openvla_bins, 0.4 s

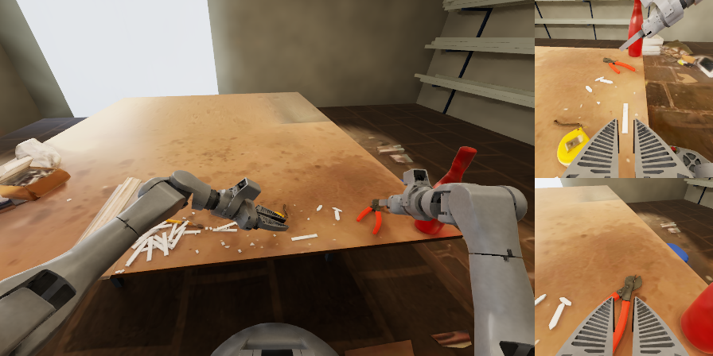R 431 92 777, 10 12 99, 99 7 -11, 31. L 50 150 703, 81 37 46, 23 53 -82, 24. Base. Camera 598, 0 -84 -55

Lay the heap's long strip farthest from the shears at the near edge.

done
